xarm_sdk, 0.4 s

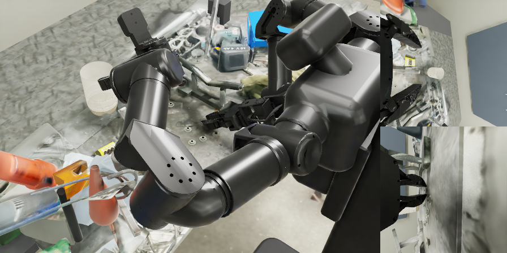R 398 -79 18, 82 8 -56, -9 100 1, 24. L 474 217 360, 80 -14 -59, -17 -99 0, 105. Camera -197 774 1005, 44 -56 -70, -78 -62 0
right.set_servo_cartesian([397.7, -79.1, 17.6, 179.2, 55.9, -175.5])
right.set_gripper_position(192)
left.set_servo_cartesian([473.7, 216.7, 359.6, 179.6, -54.2, -9.2])
left.set_gripper_position(850)

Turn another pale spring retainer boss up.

right.set_servo_cartesian([371.6, -59.8, 37.5, 179.6, 55.5, -165.9])
right.set_gripper_position(101)
